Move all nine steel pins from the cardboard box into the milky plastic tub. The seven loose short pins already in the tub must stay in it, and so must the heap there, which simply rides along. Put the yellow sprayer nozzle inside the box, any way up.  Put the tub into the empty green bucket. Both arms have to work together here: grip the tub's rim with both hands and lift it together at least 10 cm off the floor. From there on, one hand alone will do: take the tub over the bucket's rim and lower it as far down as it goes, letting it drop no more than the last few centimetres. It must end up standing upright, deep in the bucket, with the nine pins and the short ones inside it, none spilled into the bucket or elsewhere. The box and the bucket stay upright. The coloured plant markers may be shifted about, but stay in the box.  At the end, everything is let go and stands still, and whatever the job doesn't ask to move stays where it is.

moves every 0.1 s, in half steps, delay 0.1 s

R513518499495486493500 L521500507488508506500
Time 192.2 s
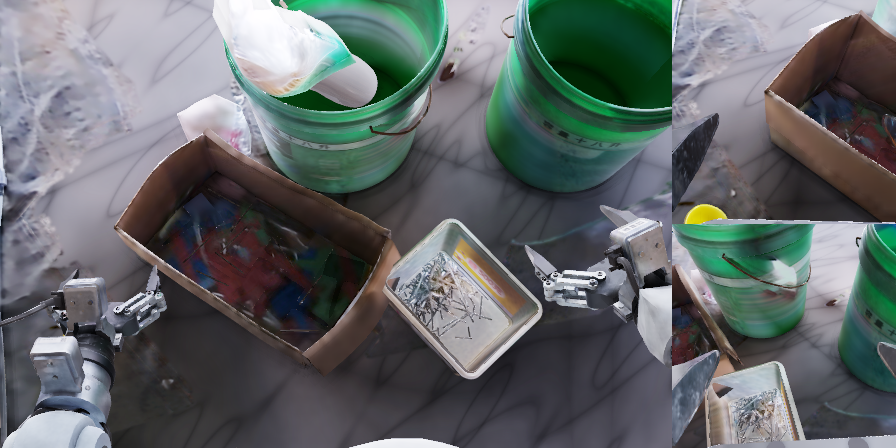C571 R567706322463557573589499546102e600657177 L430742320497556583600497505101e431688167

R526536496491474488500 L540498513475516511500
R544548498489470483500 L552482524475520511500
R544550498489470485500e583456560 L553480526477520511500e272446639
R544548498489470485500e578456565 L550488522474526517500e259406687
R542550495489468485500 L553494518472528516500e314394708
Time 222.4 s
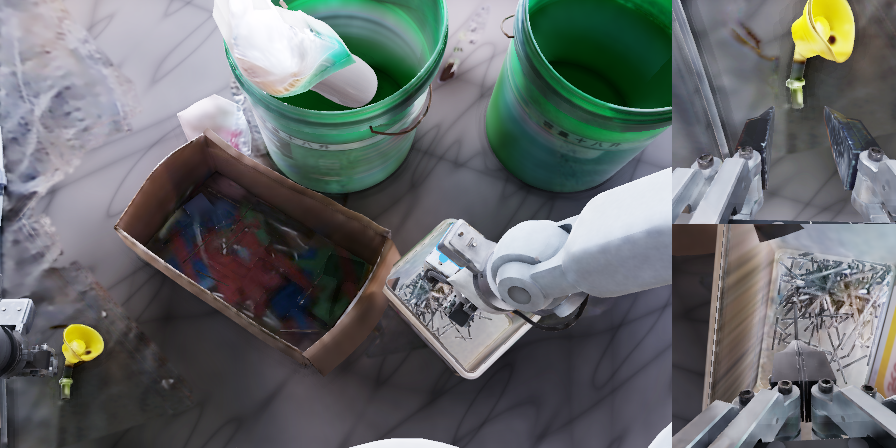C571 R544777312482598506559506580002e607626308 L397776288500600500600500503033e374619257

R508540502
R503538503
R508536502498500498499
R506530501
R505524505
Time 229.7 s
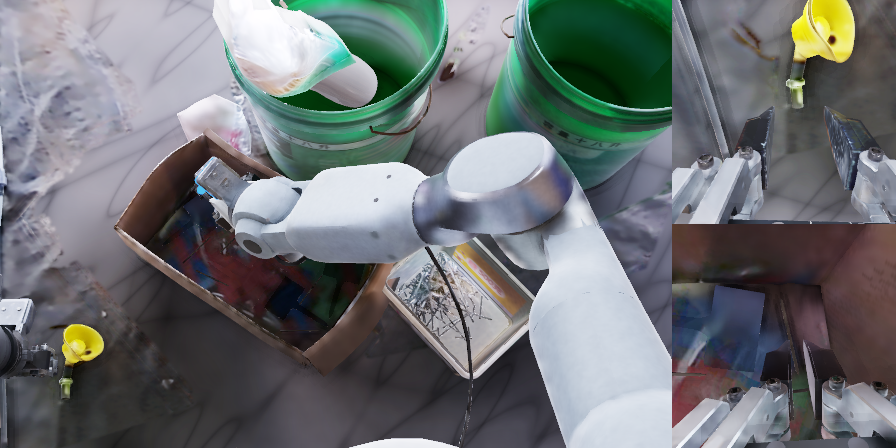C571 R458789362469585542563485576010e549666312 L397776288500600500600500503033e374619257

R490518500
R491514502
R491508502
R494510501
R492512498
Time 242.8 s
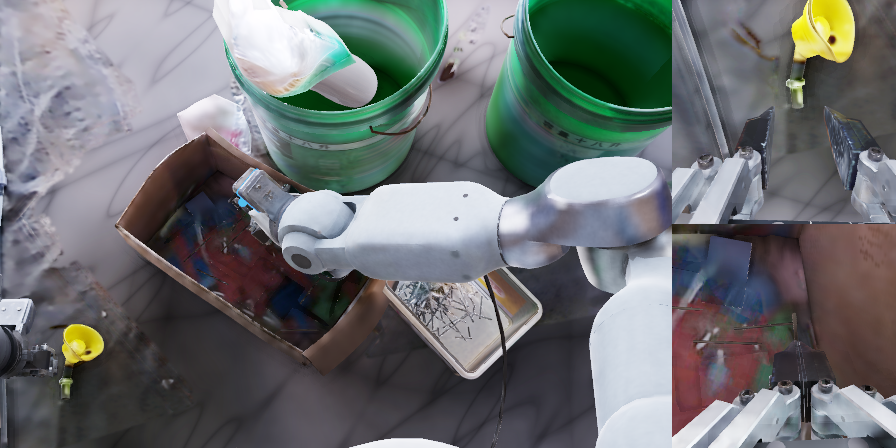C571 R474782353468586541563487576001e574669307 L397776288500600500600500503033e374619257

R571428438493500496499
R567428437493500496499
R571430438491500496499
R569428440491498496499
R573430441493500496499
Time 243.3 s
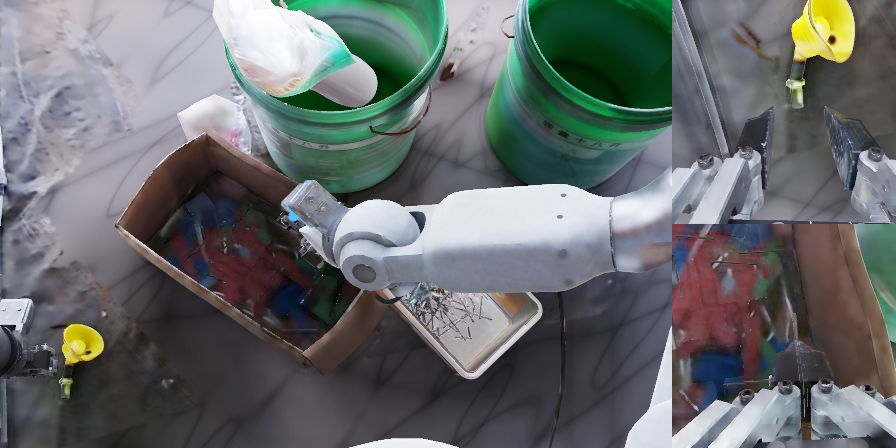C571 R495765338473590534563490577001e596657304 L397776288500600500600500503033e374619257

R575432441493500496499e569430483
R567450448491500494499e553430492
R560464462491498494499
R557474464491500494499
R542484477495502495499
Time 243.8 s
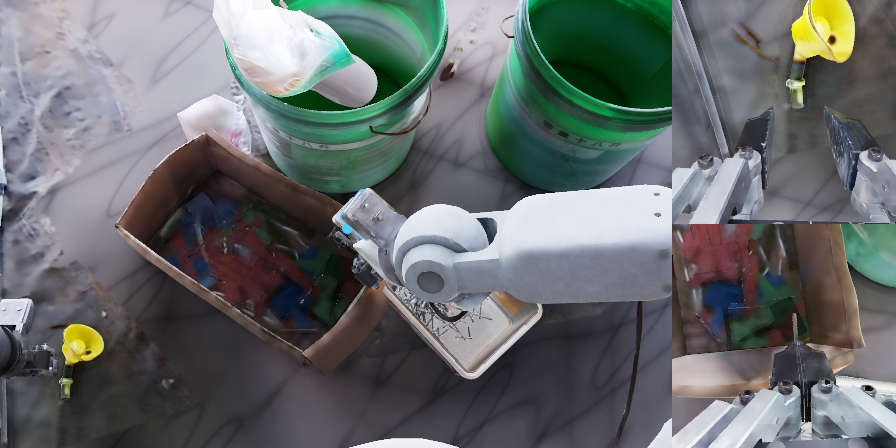C571 R512753326478593528563492578001e611644300 L397776288500600500600500503033e374619257

R542496477493500494499e514460501
R557504474490500491499e516452500
R571504475488500489499
R547504482491500494499
R538524486493502494499
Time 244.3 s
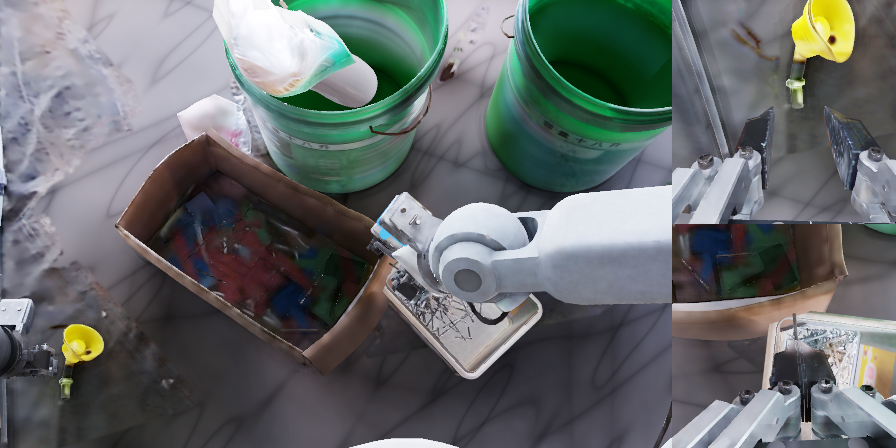C571 R527752319485597519563494578001e617635297 L397776288500600500600500503033e374619257

R541544483491502494499e493486513
R552558479490502491499e488486516
R537540490494500492499
R528542492495500495499
R529554488495500495499
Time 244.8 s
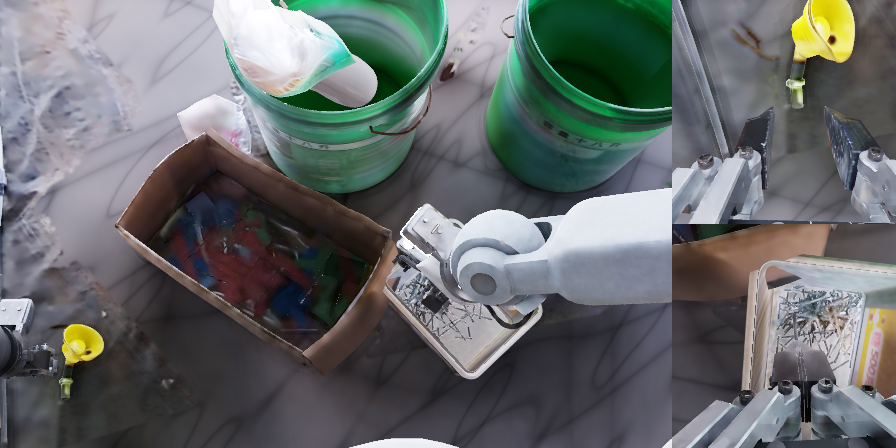C571 R536762315490599513563497577001e617633298 L397776288500600500600500503033e374619257

R539566480492500492499e476506523
R528548486493500494499e473496527
R530546494495500495499
R533554491495500495499
R538564486494500492499
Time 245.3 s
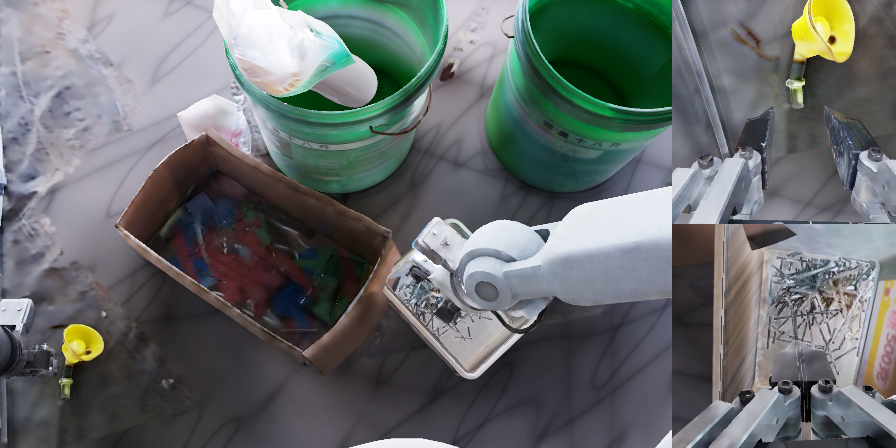C571 R544774312494600508563498577001e612635302 L397776288500600500600500503033e374619257

R527548488493500494499e473510521
R522540493e472504522
R521534497497500495499
R522532493495500495499
R513528495
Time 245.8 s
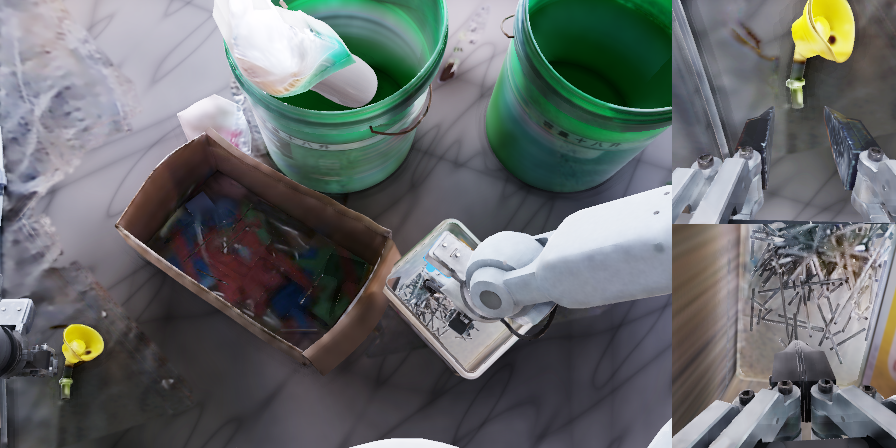C571 R550785310498600503564499577001e607638305 L397776288500600500600500503033e374619257

R513524495
R510520494498500498499e480502516
R505516495e475500519
R504512499498498498499
R508512500
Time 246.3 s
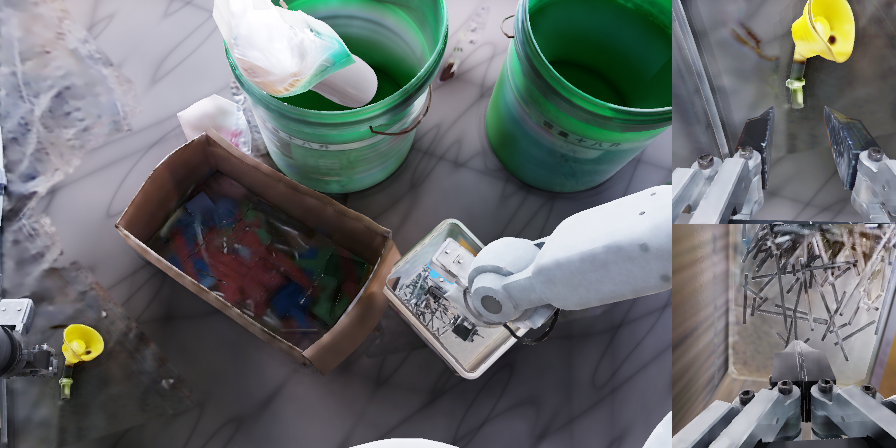C571 R553790308499600502564499577001e604639307 L397776288500600500600500503033e374619257

R506512499
R505512497498500500499
R500508498e485500511
R500504500e485498511
hold
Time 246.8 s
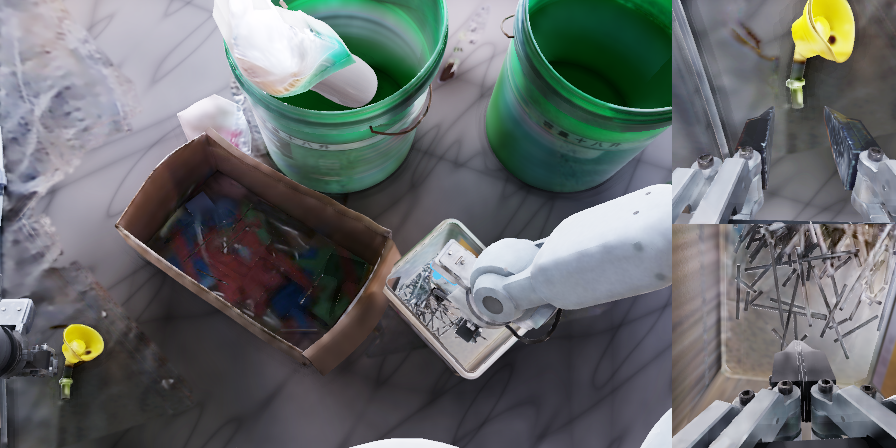C571 R554792308500600500564500577001e603640308 L397776288500600500600500503033e374619257

hold
R496502501
R496500501
hold
hold
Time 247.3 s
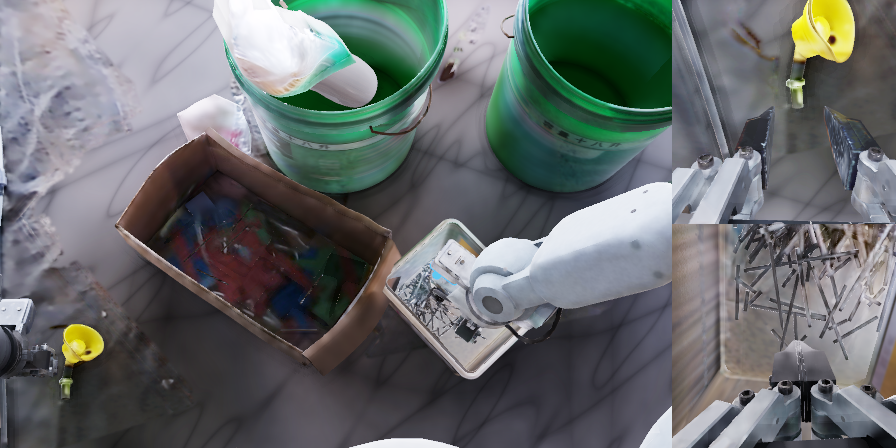C571 R554792308500600500564500577001e602639309 L397776288500600500600500503033e374619257

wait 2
R478458505500498502514
R457418511501498504509
R441396517503498507506
R442394513501496506500
R441394515502496509500
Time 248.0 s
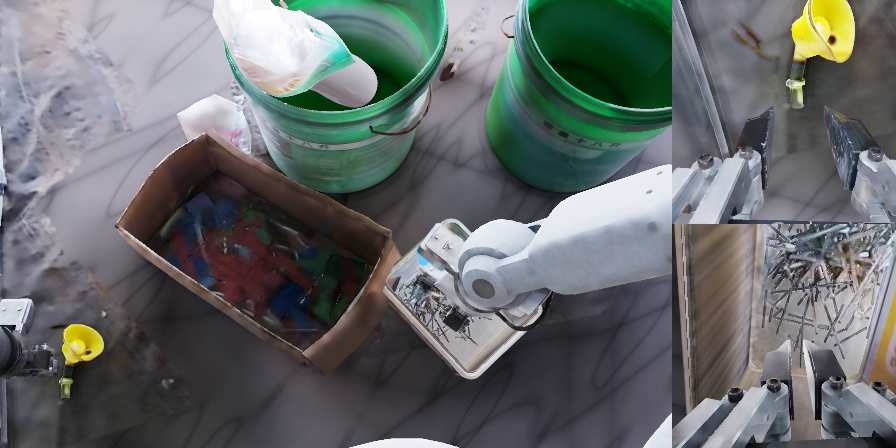C571 R546777309498600500562501578010e604630309 L397776288500600500600500503033e374619257

R441394517502496509500
R432402518502494511500e496438507
R421408521505492513500e484438515
R424444520507488516500
R425476516504488517500
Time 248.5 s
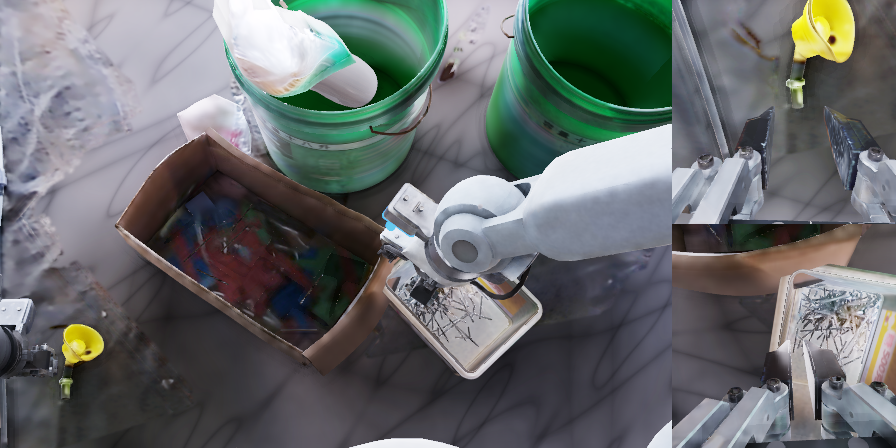C571 R529754314488599502558505582010e605617310 L397776288500600500600500503033e374619257

R429492515504488517500
R454496514504492511500e468484522
R457502511504494511500e464486523
R445506518505490513500
R434508518505488515500
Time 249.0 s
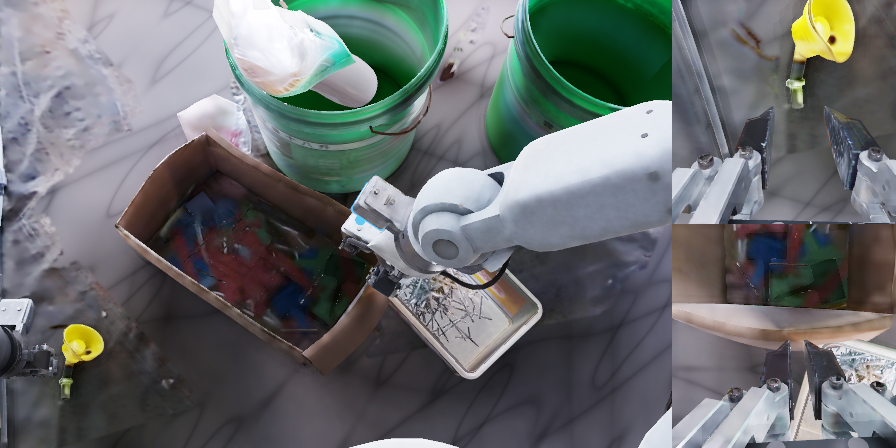C571 R513752317475597504549510587010e598615315 L397776288500600500600500503033e374619257

R456506513504494509500
R459518511505496507500
R448532513504494509500
R440538511504494509500
R461526510503496507500
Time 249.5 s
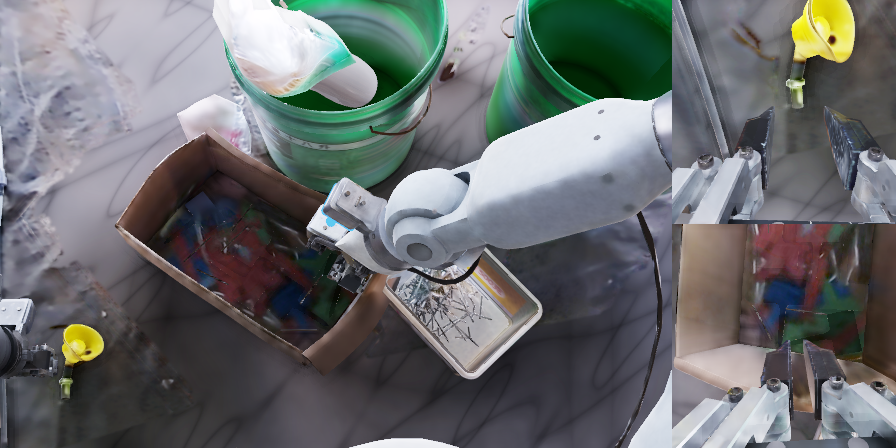C571 R500756320465594505542511590010e590621319 L397776288500600500600500503033e374619257

R463530508501496504500
R454540514503498505500
R442548511503496507500
R466534507e479542501
R467534509503498505500e482544498
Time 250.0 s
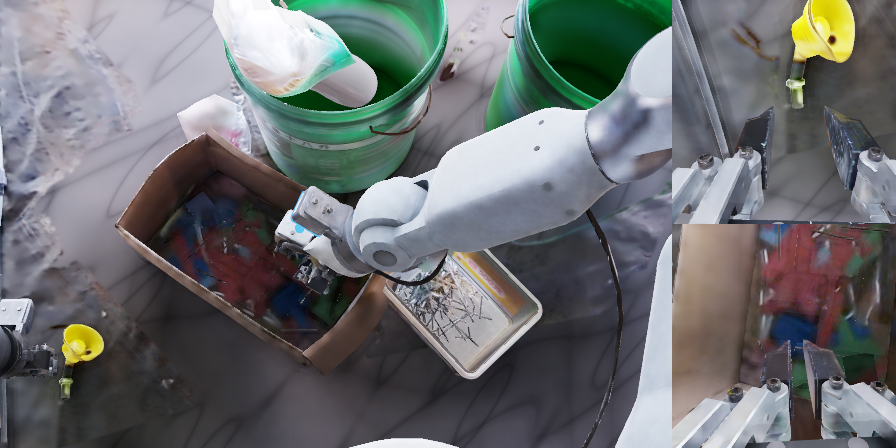C571 R488765322460592505539511592010e580630322 L397776288500600500600500503033e374619257

R454540512503498507500
R446550510503496507500
R463532510
R467534509502498502500
R454542512503498505500
